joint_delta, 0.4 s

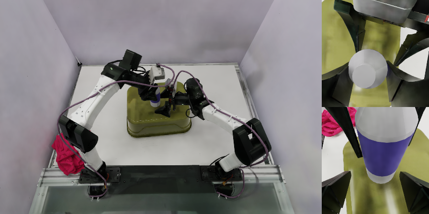R joints 29 88 54 16 -52 -10, 300 3 212, 14 97 -18, 99 -16 -6, 85. L joints -31 102 109 -61 38 38, 316 19 275, 9 -76 -64, -99 -14 2, 50. Camera -160 -10 949, 51 0 -86, -2 -100 -1

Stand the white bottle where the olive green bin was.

R519529534533530511499 L500500500500500500458
